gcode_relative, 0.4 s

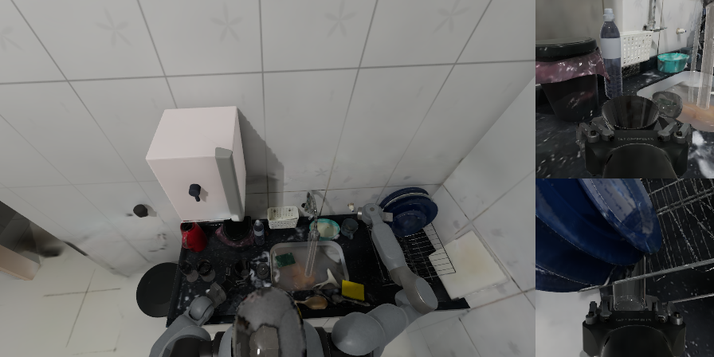R 586 -581 130, 31 -36 -88, -89 20 -40, 57. L 395 118 64, 71 -60 -37, -64 -77 0, 91. Camera -60 -9 1326, 64 -1 -77, -4 -100 -2

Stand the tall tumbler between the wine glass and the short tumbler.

T1 G91 G1 X1.8 Y17.5 Z15.7 A1.8 B0.2 C0.0 S16.4
T2 G91 G1 X-22.2 Y16.5 Z10.6 A0.4 B0.2 C0.1 S96.6
